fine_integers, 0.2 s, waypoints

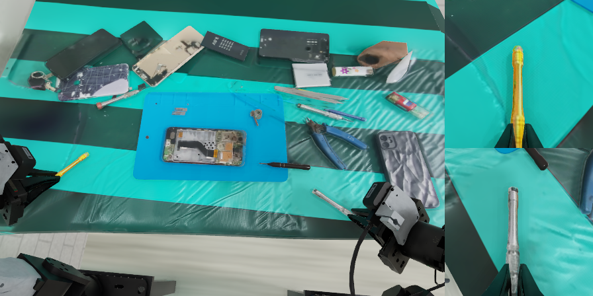R 163 -215 15, 42 60 -68, 84 -53 5, 9. L 192 344 15, 53 -53 -66, -69 -73 3, 8. Camera 50 -10 566, 38 6 -92, 8 -100 -3
16342,-21477,1511,-22589,-12817,-10327,888,19238,34424,1451,24166,-9418,10794,812

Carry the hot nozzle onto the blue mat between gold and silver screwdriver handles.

15529,-20427,1310,-22252,-12227,-10156,0,19142,34222,1322,24164,-9420,11146,0
